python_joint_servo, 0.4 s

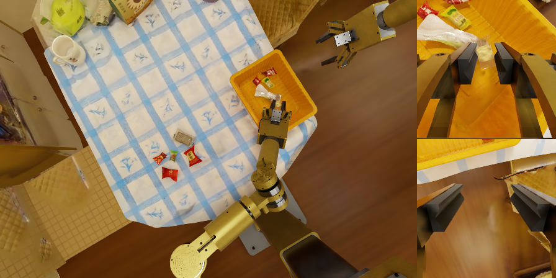R joints -5 48 26 -66 74 100 -42, 560 -361 171, 15 7 -99, 96 -23 13, 59. L joints 23 104 3 -51 -43 42 -61, 489 -194 52, 38 -59 -72, -65 -72 25, 22. Camera 475 109 908, 4 -2 -100, -51 -86 0
right.servo_j([-0.095, 0.837, 0.458, -1.156, 1.287, 1.740, -0.726])
right.gripper.move(0.059)
left.servo_j([0.400, 1.824, 0.056, -0.885, -0.754, 0.727, -1.067])
left.gripper.move(0.022)

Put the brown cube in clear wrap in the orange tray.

right.gripper.move(0.060)
left.servo_j([0.409, 1.852, 0.147, -0.857, -0.748, 0.654, -1.142])
left.gripper.move(0.000)
